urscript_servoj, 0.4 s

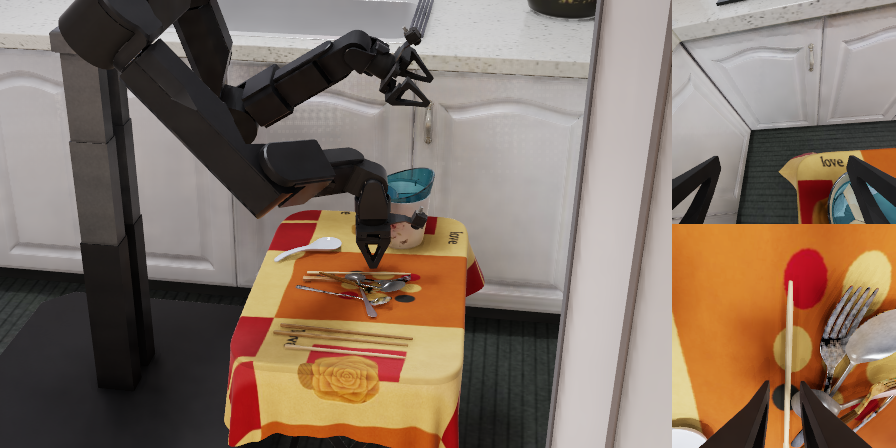R joints -44 2 82 -62 -66 -51 64, 536 15 36, 2 -1 -100, 15 -99 1, 23. L joints 14 -13 1 110 3 -2 -65, 608 277 305, 85 11 -51, 2 -98 -18, 99. Torso joints 128. Base. Camera 756 -1800 1052, -14 88 -46, 99 16 0
servoj([-0.7745, 0.0381, 1.4245, -1.0792, -1.1467, -0.8937, 1.1175]) # right
rq_move(196) # right
servoj([0.2501, -0.2194, 0.0156, 1.9145, 0.0540, -0.0263, -1.1378]) # left
rq_move(2) # left
set_torso([0.128])
set_base([0.000, 0.000, 0.0000])

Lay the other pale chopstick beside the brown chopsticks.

servoj([-0.7590, 0.0283, 1.4243, -1.0416, -1.1473, -0.8733, 1.1011]) # right
rq_move(193) # right
set_base([0.000, 0.000, -0.0001])
